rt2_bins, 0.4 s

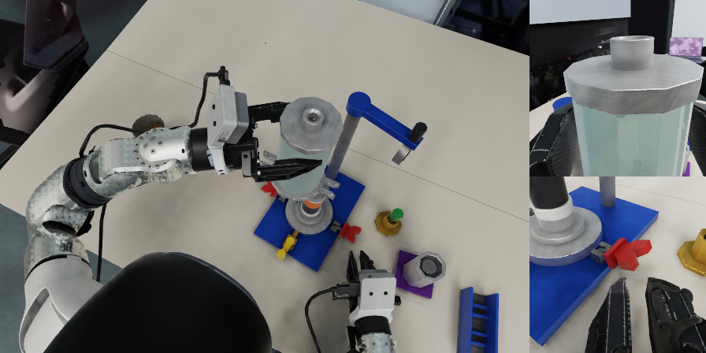R 290 -99 45, 80 52 -31, 55 -84 1, 13. L 310 36 299, 58 -81 11, -81 -59 0, 64. Camera 92 -37 697, 34 21 -92, 52 -85 0

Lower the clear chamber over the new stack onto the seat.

0 127 125 124 128 127 122 234 134 118 111 128 130 115 103
